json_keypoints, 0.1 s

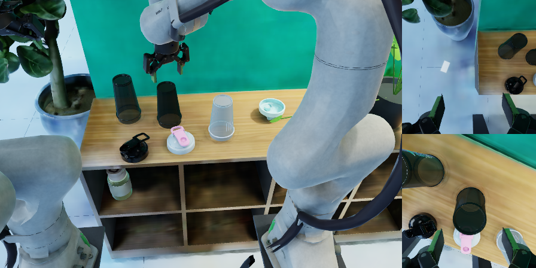R 501 21 485, 13 6 -99, 42 -91 0, 88. L 350 366 691, 50 1 -86, 3 -100 1, 88. Camera -427 -18 1092, 73 -6 -68, -8 -100 0
{"right": {"points": [485.6, 13.8, 603.4, 478.2, 69.4, 484.4, 523.6, -28.1, 484.7]}, "left": {"points": [289.6, 365.2, 794.7, 351.8, 312.7, 691.4, 348.3, 420.2, 690.6]}}

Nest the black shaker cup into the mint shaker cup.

{"right": {"points": [488.9, 19.2, 576.5, 480.8, 75.0, 457.8, 526.3, -22.5, 457.6]}}
